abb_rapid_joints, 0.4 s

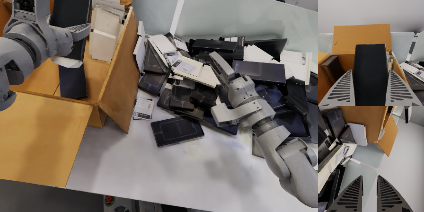R joints -20 -64 -101 -136 -70 -69 23, 609 -132 270, 98 16 -14, 5 43 90, 40. L joints 49 36 -2 -110 -37 63 -6, 735 295 293, 87 -21 -44, -25 -97 -3, 97. Camera 256 188 686, 43 -24 -87, -17 -97 18
T_ROB_R: MoveAbsJ [-19.7,-63.8,-101.3,-135.8,-70.4,-68.9,23.5], vmax, fine, tool0;
T_ROB_R: g_MoveTo 39.5;
T_ROB_L: MoveAbsJ [49.2,36.1,-1.9,-109.5,-37.0,63.2,-6.0], vmax, fine, tool0;
T_ROB_L: g_MoveTo 97.4;

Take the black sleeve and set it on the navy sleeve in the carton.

T_ROB_R: MoveAbsJ [-42.5,-54.3,-79.4,-125.0,-105.2,-79.4,58.0], vmax, fine, tool0;
T_ROB_R: g_MoveTo 40.0;
T_ROB_L: MoveAbsJ [45.5,24.5,-1.0,-98.4,-33.8,68.8,8.6], vmax, fine, tool0;
T_ROB_L: g_MoveTo 71.7;
